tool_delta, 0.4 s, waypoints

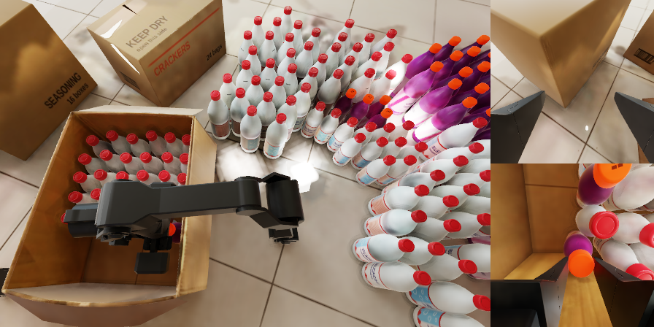R -180 576 74, -1 100 0, -1 0 100, 25. L -723 470 293, -14 64 75, 98 1 18, 86. Camera 757, 1 92 40, 100 -1 0

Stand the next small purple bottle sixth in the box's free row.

R495522507500500500487 L501501500500500500499
